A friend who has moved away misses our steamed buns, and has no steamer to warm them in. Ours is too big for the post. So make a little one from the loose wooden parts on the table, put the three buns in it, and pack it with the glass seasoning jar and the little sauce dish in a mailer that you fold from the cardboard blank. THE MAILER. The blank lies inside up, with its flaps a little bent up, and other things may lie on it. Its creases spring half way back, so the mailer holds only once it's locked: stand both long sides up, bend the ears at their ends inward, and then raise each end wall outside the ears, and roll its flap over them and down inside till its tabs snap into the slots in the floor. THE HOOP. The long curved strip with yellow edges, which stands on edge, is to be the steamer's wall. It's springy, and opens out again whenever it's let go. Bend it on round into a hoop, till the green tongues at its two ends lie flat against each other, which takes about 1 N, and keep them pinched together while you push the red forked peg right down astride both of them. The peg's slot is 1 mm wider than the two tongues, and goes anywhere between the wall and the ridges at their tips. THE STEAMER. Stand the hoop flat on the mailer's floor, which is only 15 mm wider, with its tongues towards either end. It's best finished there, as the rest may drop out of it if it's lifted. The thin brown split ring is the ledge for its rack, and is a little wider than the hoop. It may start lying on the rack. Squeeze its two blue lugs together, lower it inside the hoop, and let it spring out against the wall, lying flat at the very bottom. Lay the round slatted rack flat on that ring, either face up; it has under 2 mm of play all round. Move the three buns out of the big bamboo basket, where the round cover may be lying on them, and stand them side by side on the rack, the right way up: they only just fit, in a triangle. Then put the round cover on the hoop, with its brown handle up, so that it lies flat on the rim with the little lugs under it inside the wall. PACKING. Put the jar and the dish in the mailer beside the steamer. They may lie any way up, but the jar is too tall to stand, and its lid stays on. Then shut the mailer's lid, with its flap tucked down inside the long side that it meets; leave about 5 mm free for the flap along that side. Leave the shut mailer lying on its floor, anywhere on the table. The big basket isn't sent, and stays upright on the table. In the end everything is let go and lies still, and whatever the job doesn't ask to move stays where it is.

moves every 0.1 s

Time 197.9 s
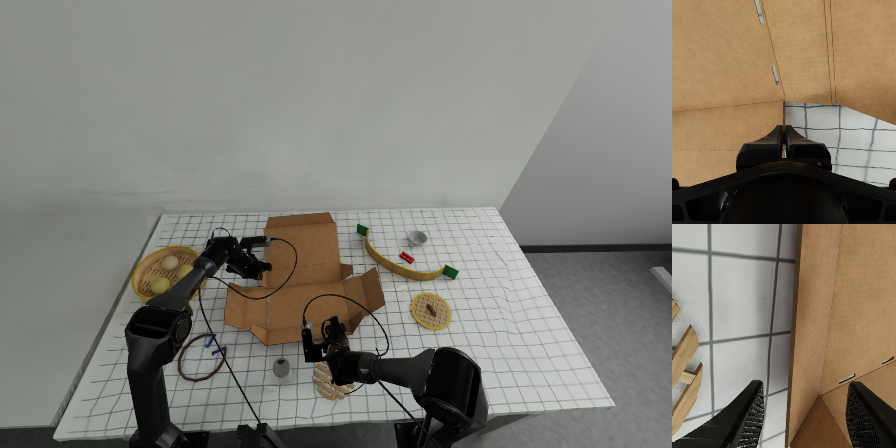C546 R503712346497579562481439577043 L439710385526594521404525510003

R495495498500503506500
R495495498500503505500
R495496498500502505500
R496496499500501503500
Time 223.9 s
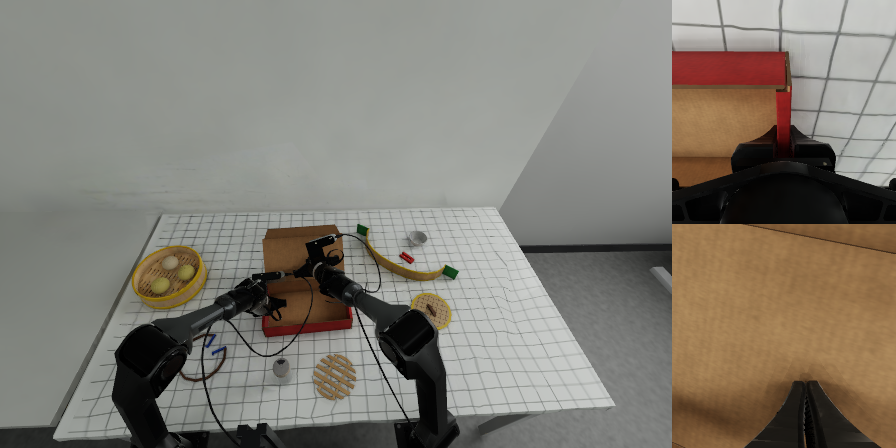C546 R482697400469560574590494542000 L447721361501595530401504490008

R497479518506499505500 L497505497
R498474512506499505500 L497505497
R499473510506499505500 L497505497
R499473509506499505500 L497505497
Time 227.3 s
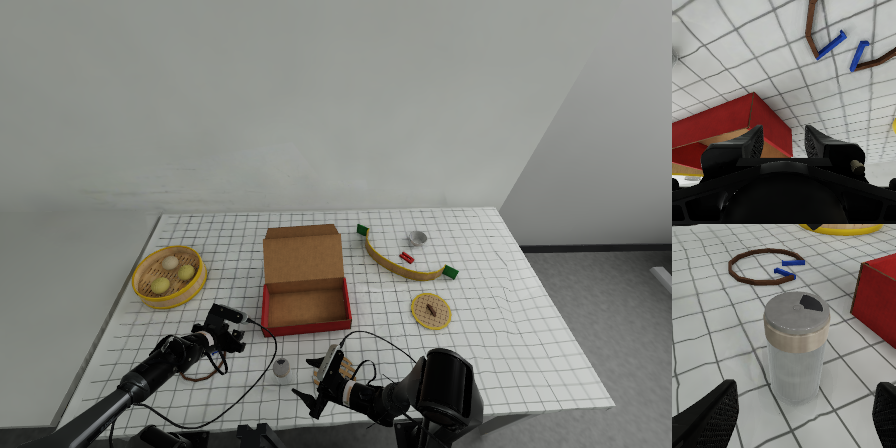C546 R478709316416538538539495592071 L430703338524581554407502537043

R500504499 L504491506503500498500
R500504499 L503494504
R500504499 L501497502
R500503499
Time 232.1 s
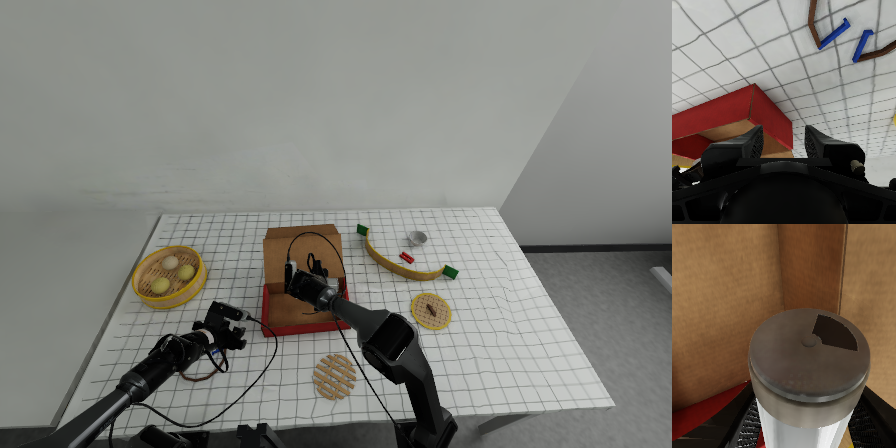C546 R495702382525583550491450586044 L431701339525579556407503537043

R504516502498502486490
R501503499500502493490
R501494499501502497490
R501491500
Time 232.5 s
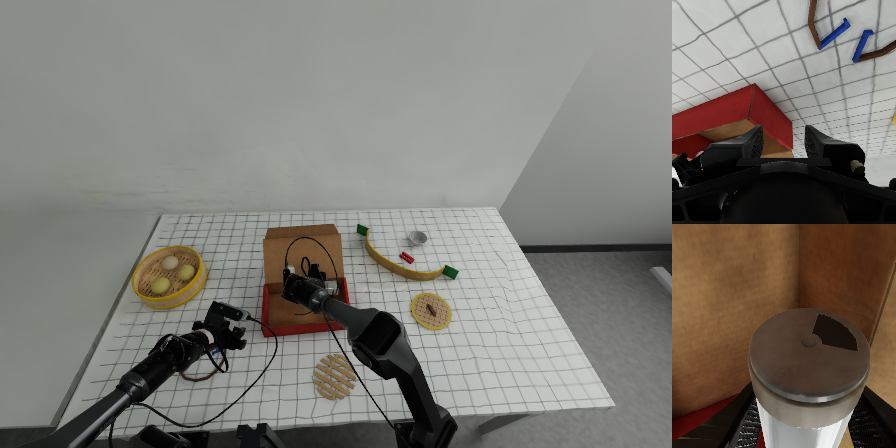C546 R495706382530582549487452587044 L431701339525579556407503537043

R501492499
R502493499
R501495499
R501497499
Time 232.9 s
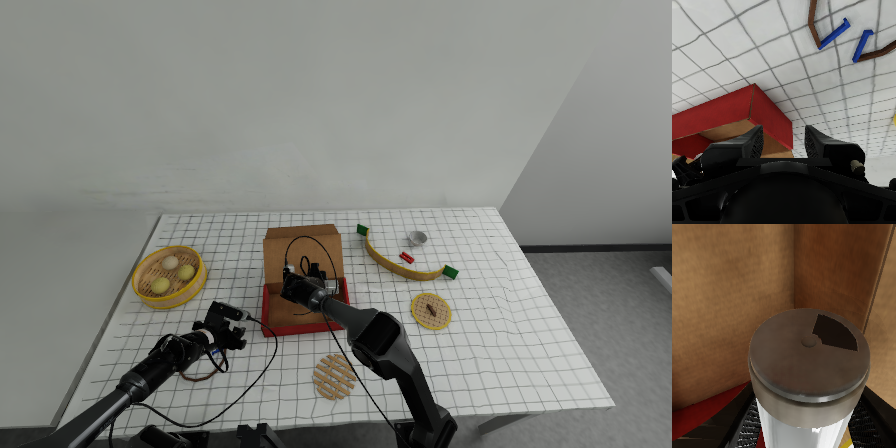C546 R495705382532581549488452587044 L431701339525579556407503537043

hold
hold
hold
R504510500499499499490 L515498489503506496500
R509520500497500498490 L530497477506512492500
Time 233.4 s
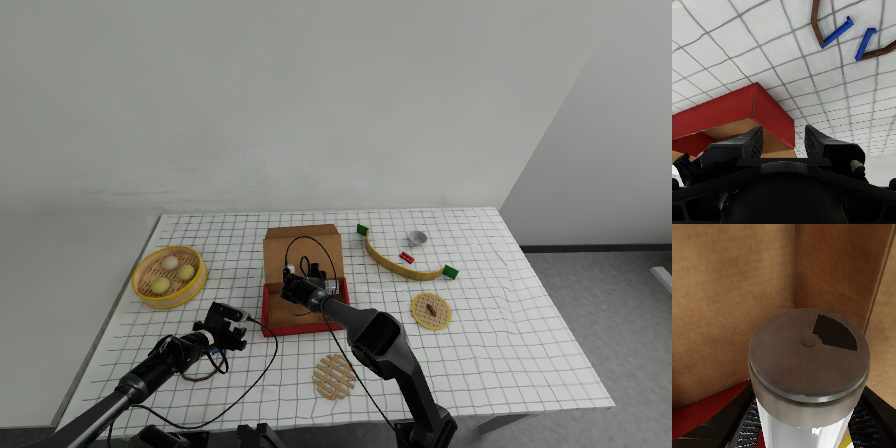C546 R496705382533581549487452587044 L433700338528577557408504540043

R510527500497500498490 L549504468510519489500
R508531501497499499490 L560510466512523488500
R506531502 L563513467513524487500
R504530503 L562512468512522487500
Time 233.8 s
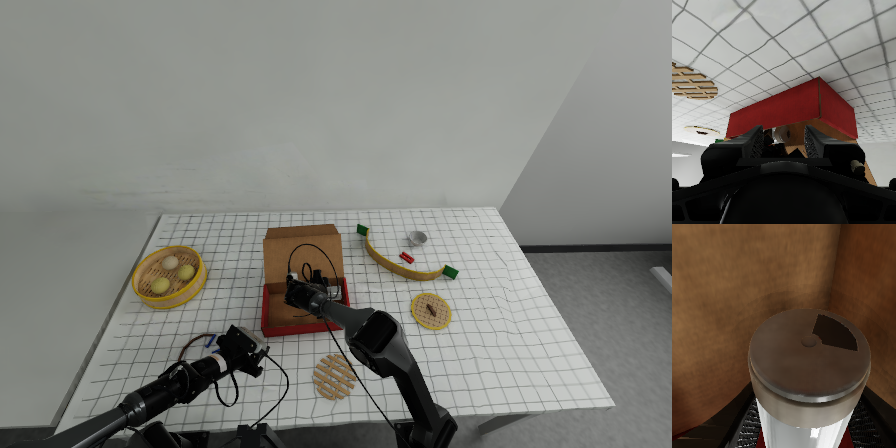C546 R497714381534581547486455588044 L453703328553564556423508563043

R502521503 L561513468510520489500
R502512502 L561514469509519490500
R503505501 L554513472509515494500
R503501501 L550512473509512497500
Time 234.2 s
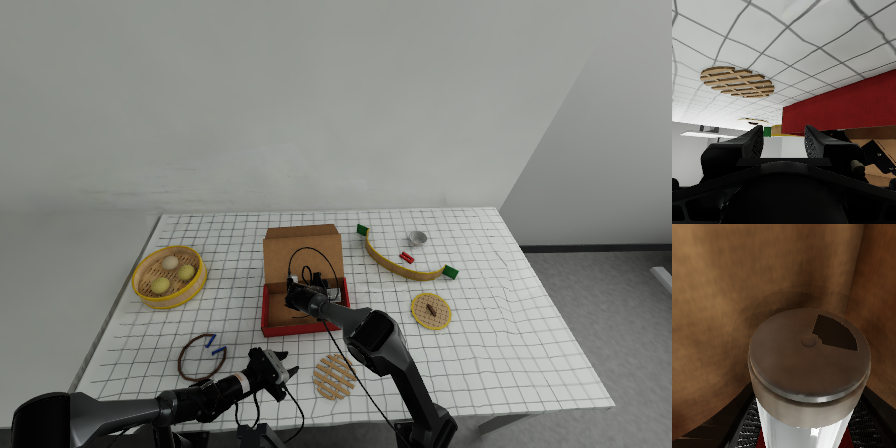C546 R497717381534581547486455588044 L473708319570553548440507580043

R503501501500500500514 L541511478508507499500
R503502501500500500509 L535508483507504500500
R503502501500501501506 L522504490505501500500
R503502500 L510502496
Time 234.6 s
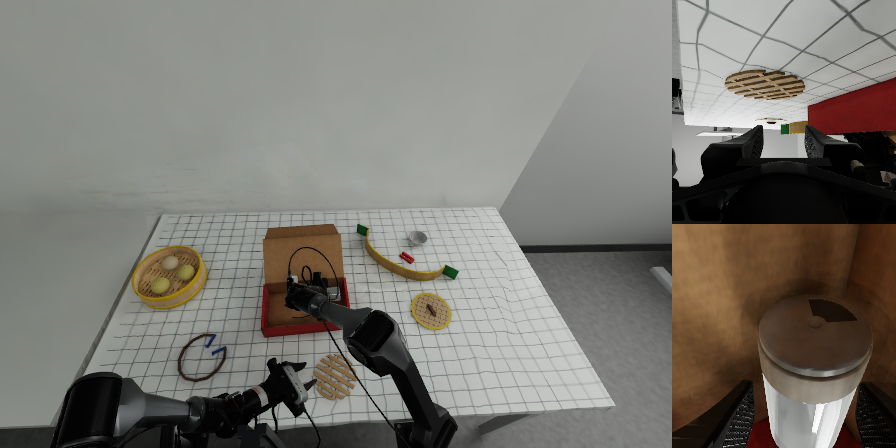C546 R497717382534581548485454588054 L483711314572550548444502583043

R503496500 L503501499
R503490500 L502501499
R502469500499499502500 L502501498
R501449500500499504500 L502501498
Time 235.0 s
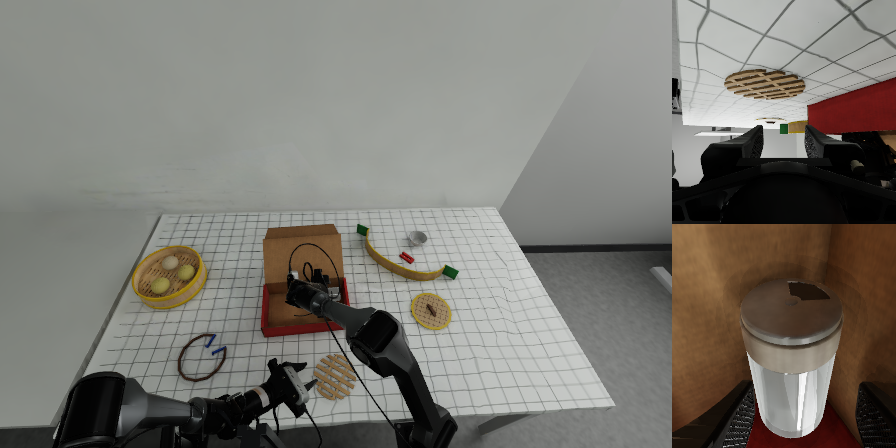C546 R498710382533581549486453587054 L484711314572549549444501583043

R512435507505507514500
R524430513509515523500
R546450525509526526517
R559470534507532527517
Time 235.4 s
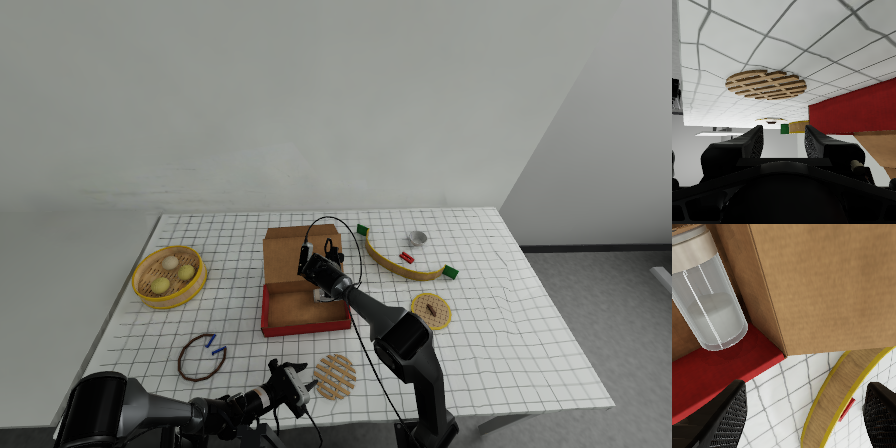C546 R508690388524583551514445583066 L484711314572549548444501583043

R567489540506535527527
R568498541506536528519
R567499542508536528510
R567499544510536529500
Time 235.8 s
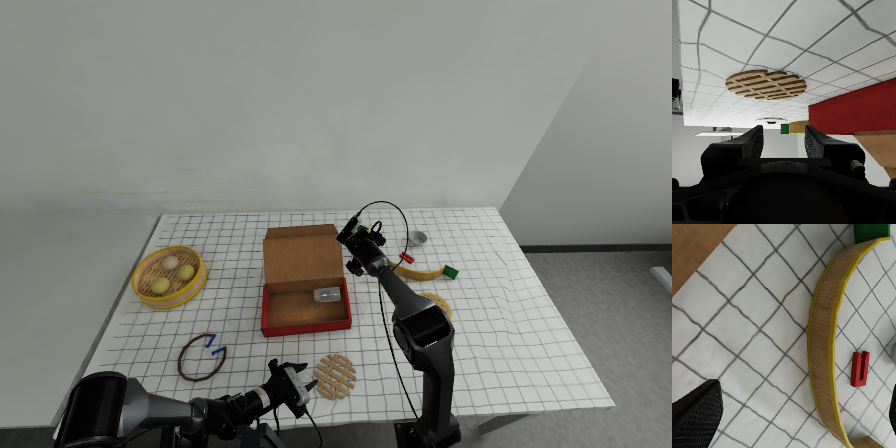C546 R533688400521586547561451562089 L484711314572549548444501583043

R567501545511534528500
R567503545512533527500
R567503545513531526500
R567502546514529525500
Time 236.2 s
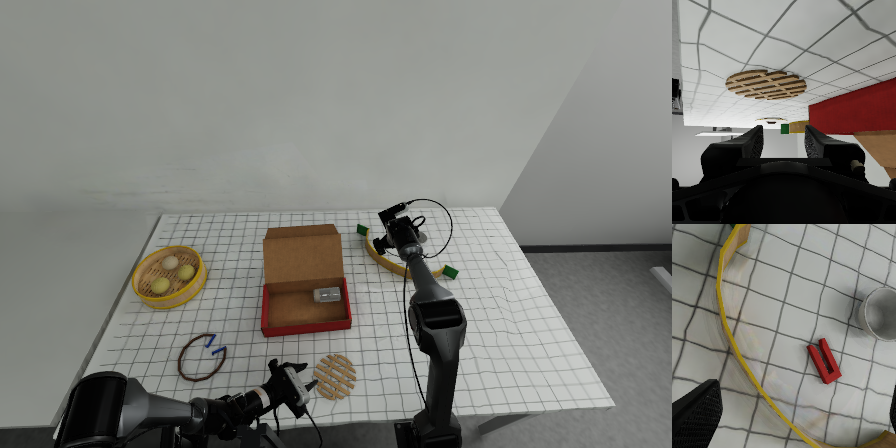C546 R557689414516585551591467526089 L484711314572549548444501583043

R567505546515526522500
R567509546515525521500
R555528539511520518500
R543545532506516516500
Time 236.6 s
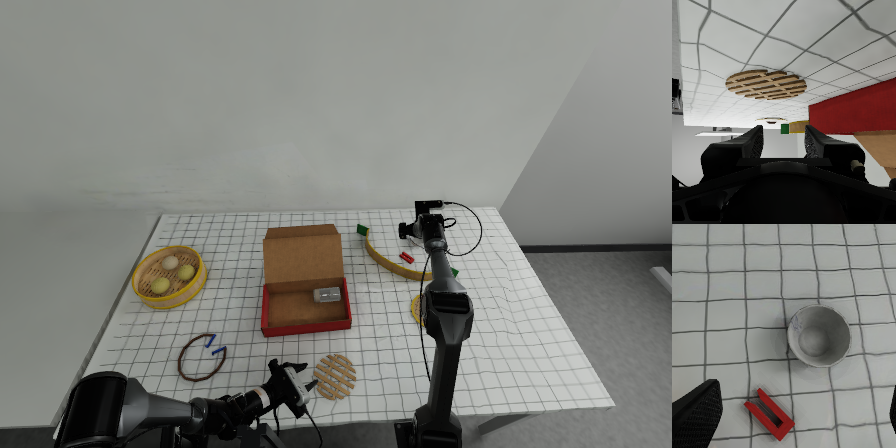C546 R578695427514581557599486496089 L484711314572549548444501583043

R526549525503511513500
R514545522502507510500
R505526515502504506500
R501510510503502504500
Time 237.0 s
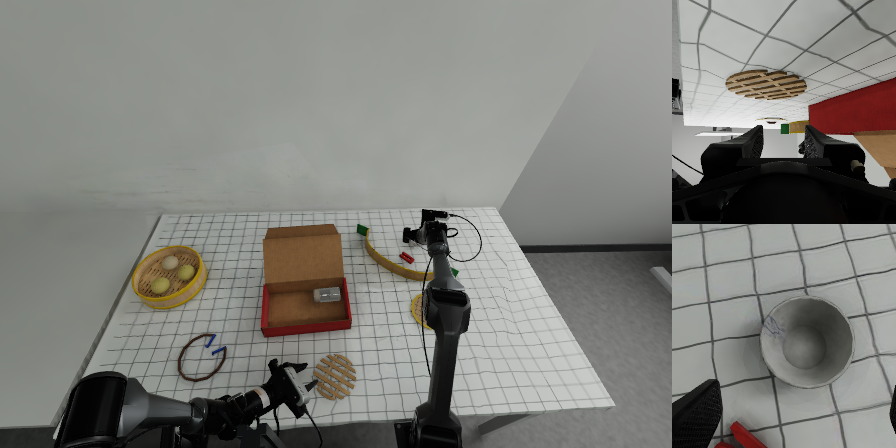C546 R582710431511583555599495488089 L484711314572549548444501583043

R500500507503501502500
R500498506503500502500
R501499505
R501501504
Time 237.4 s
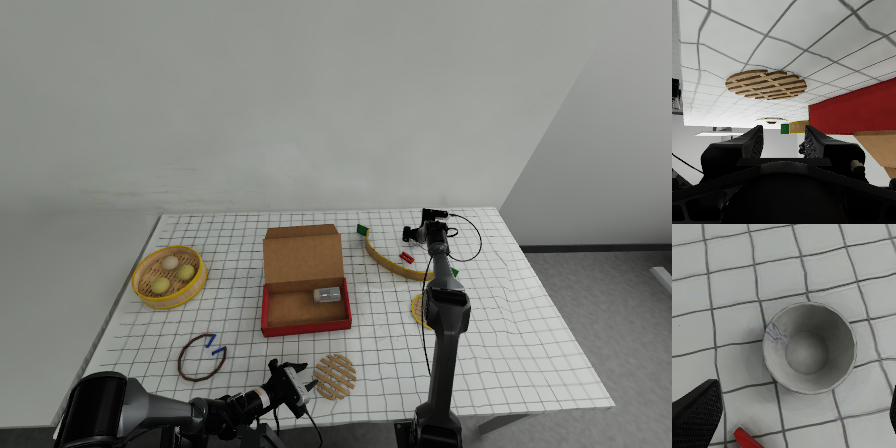C546 R582709432510582557599497487089 L484711314572549548444501583043

R501502503
R500501502
hold
hold
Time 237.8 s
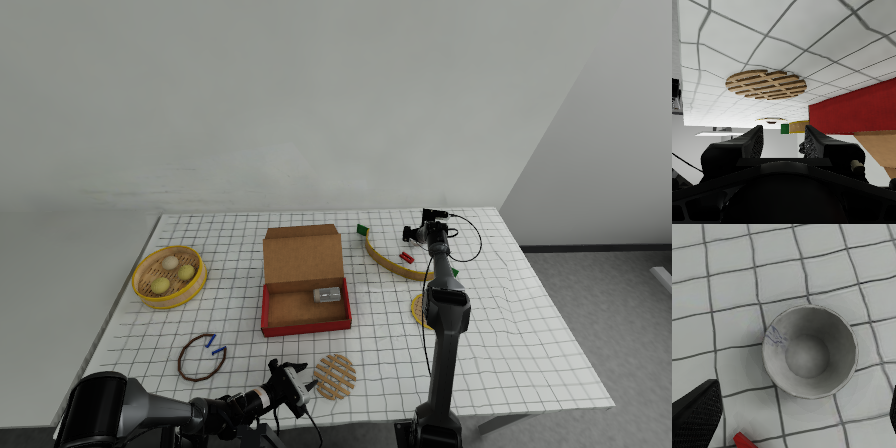C546 R582710433509581557599498487089 L484711314572549548444501583043

hold
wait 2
R503510507500501499500
R506519515501501499500
R507525518
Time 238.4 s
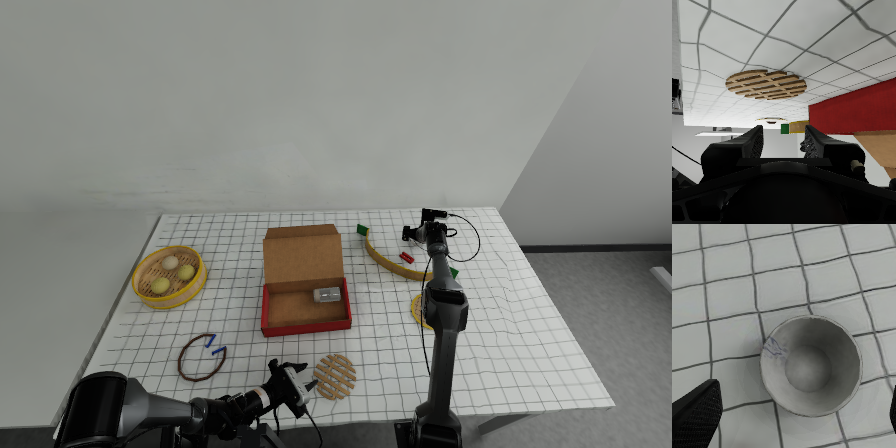C546 R583713437510580559599498487089 L484711314572549548444501583043

R507526516
R506523514
R505521512
R503514506
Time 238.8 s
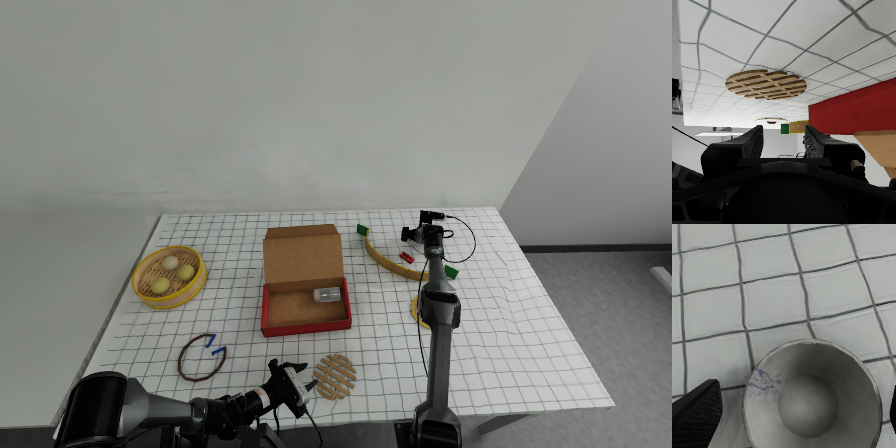C546 R584720443510579560599498487089 L484711314572549548444501583043

R502508500
R501501496
R501497495
R501497495499501499460
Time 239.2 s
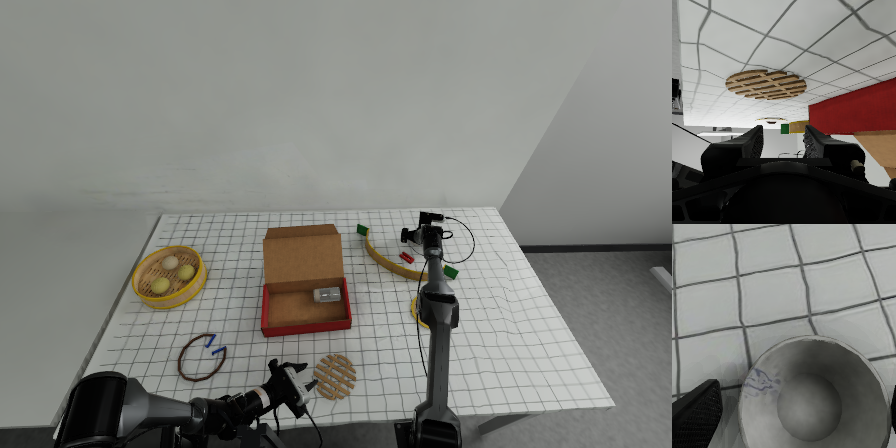C546 R584722442509581559599498487082 L484711314572549548444501583043

R501496497500501499460
R501495499501501499470
R501495499501501499476
R501495499500501499476
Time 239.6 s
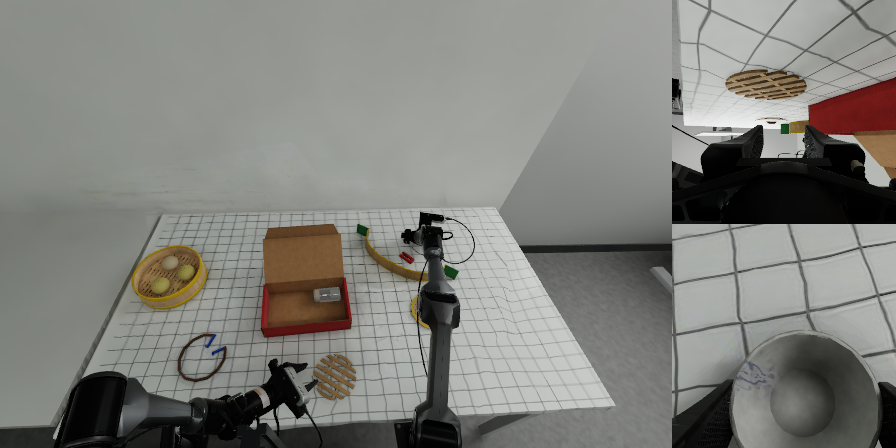C546 R584722442510580559599497487070 L484711314572549548444501583043

R501495499500500499476
R500495499
R499496500
R499498500
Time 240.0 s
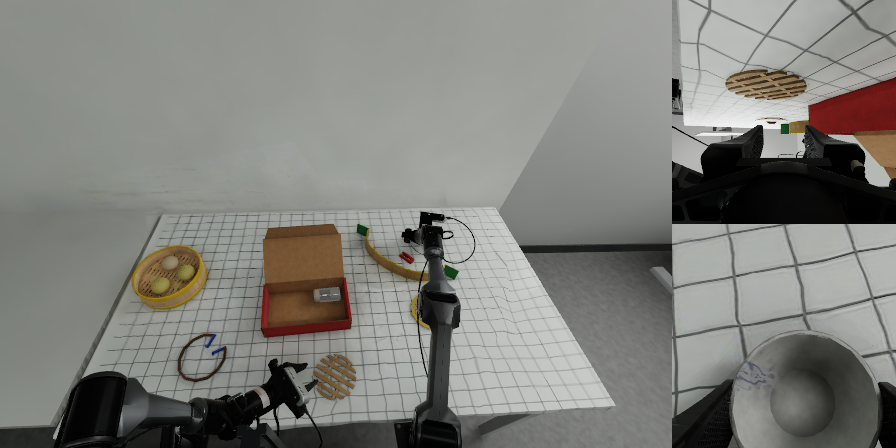C546 R585721442511580559599497486070 L484711314572549548444501583043

R499500499
R495481487499501501490
R491462475497503502490
R475455463495503502490
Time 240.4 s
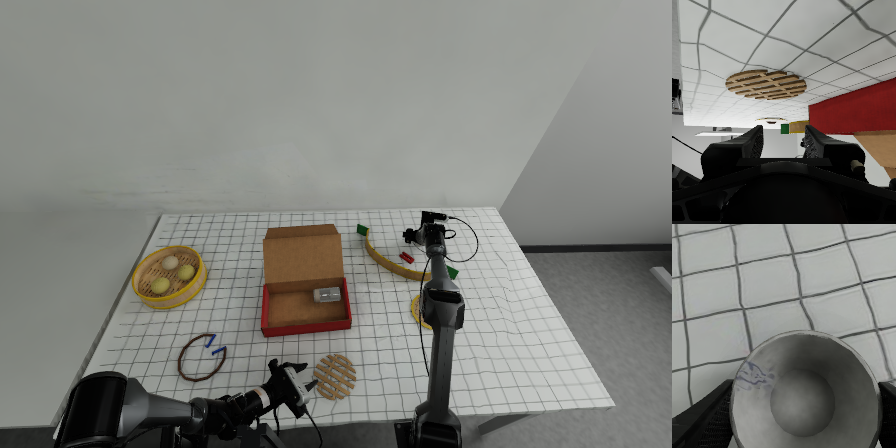C546 R584714436511582556599497484070 L484711314572549548444501583043

R459456455494503503490
R441472450491500503490
R432486448489499503490
R430493448489498502490
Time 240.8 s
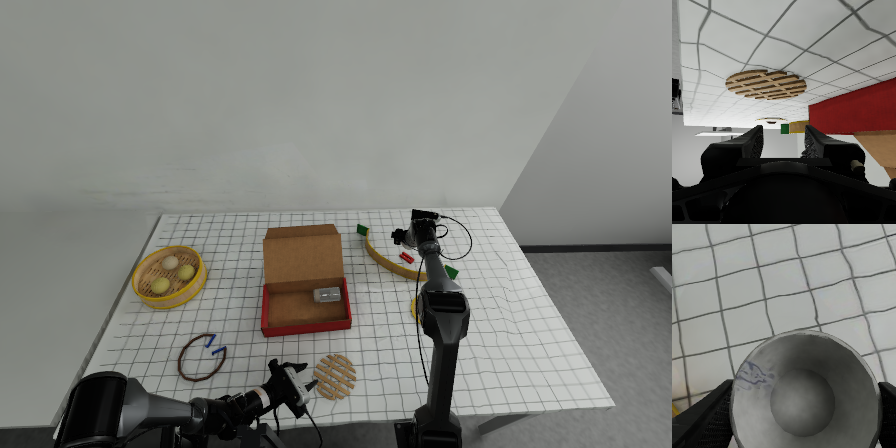C546 R566702419510587548599498484070 L484711314572549548444501583043

R431494447489499501490
R432493447491498500490
R433491447493497499490
R434491447494496498490
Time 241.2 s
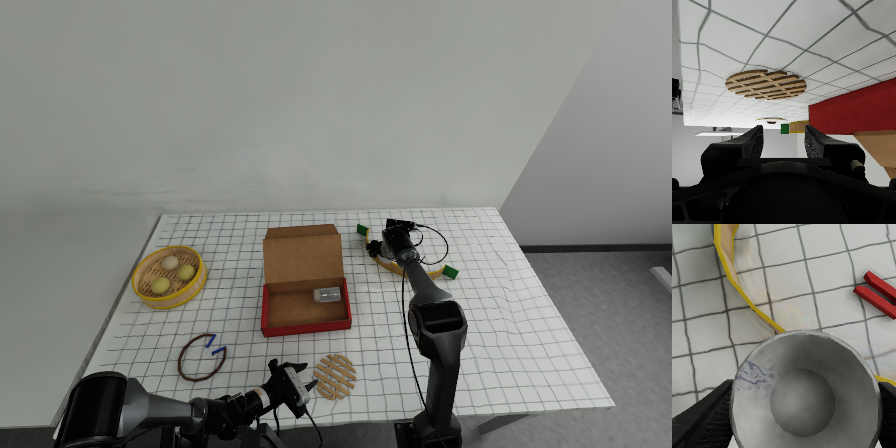C546 R544697401509591541599496488070 L484711314572549548444501583043

R435491447495495498490
R435492447497493497490
R435492447498492497490
R435492447499490497490
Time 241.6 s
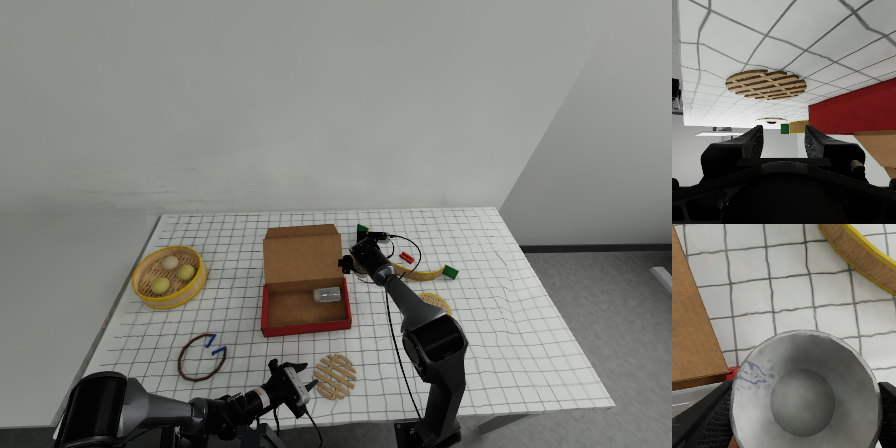C546 R521692383507591540600493497070 L484711314572549548444501583043

R436491447500489497490
R439497449500488496490
R443504452499487496490
R463520467496492493490
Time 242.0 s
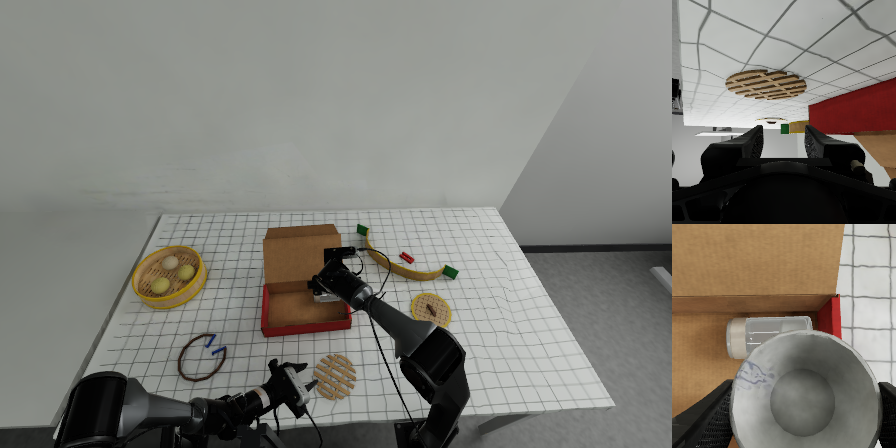C546 R501690367503590542599491512070 L484711314572549548444501583043

R481533480493497491490
R495529491494500492490
R501521496496501494490
R502511498498500497490
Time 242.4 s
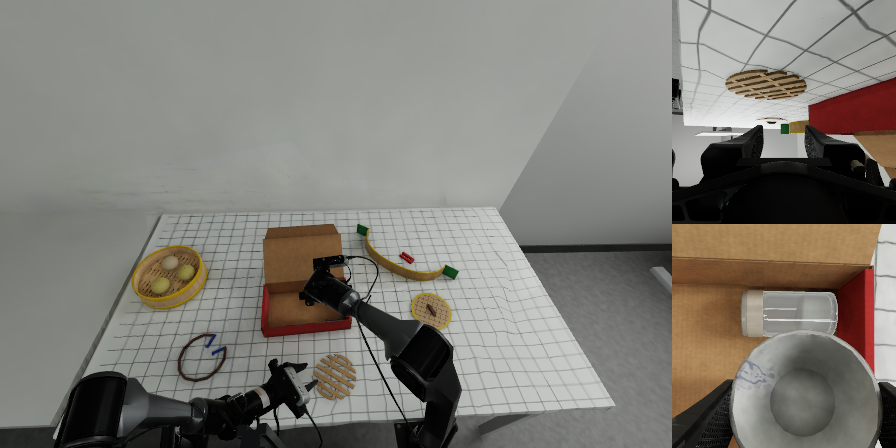C546 R498695364508592539598486514070 L484711314572549548444501583043

R502508498498500497490
R502508497498500498490
R501508498498500498490
R501507498
R501505498
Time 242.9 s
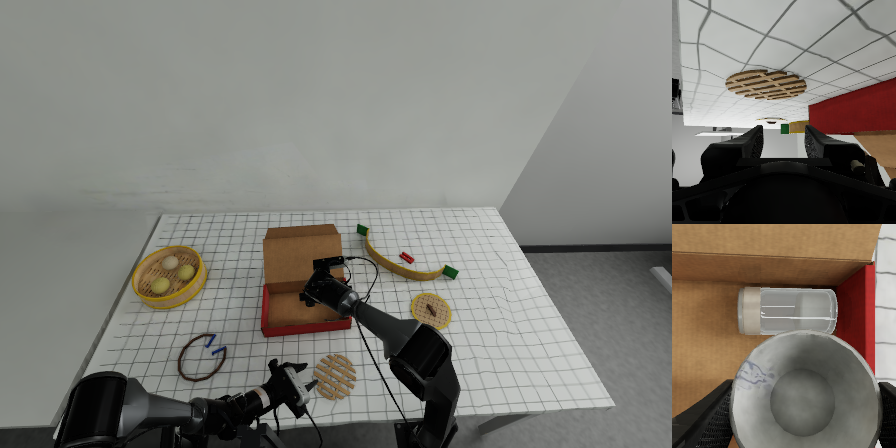C546 R498697364509592538598485514070 L484711314572549548444501583043

R500503499
hold
hold
hold
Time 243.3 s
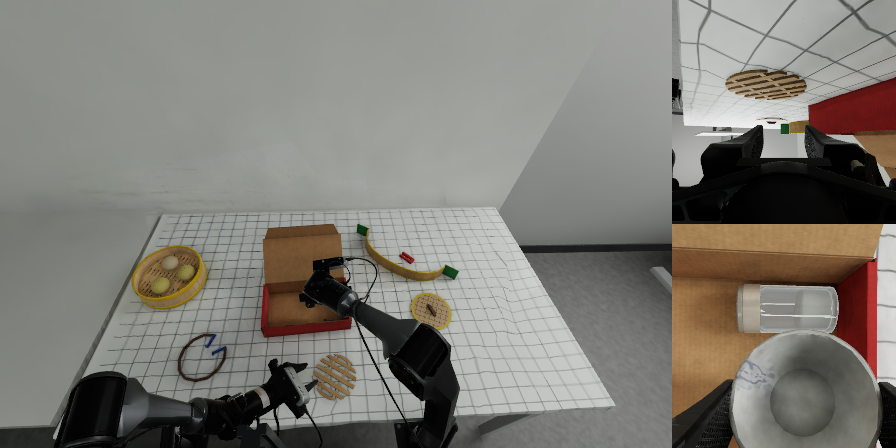C546 R498697364509592538598484514070 L484711314572549548444501583043

hold
R503514499498500496490
R506528499495501493490
R508537499494501492490
R507539499495502493490
